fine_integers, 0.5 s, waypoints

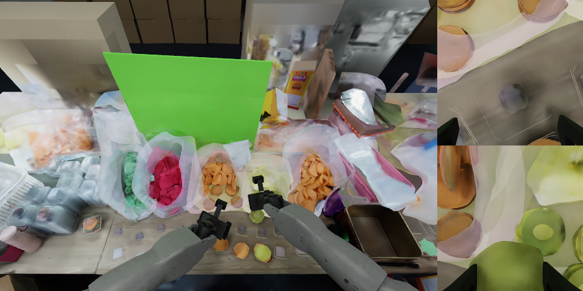R 532 -114 89, 50 14 -86, 22 -98 -4, 52. L 431 64 79, 46 -18 -87, -42 -91 -3, 82. Base. Camera 159 59 943, 63 0 -78, 0 -100 0
53205,-11384,8910,-29230,-3041,-8068,5218,43073,6374,7892,28890,-6450,7664,8198,0,0,0

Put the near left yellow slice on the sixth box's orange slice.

40977,-6354,8124,-28564,-5627,-7581,4953,55048,3231,7771,28762,-6587,7712,8364,-1,-1,-7
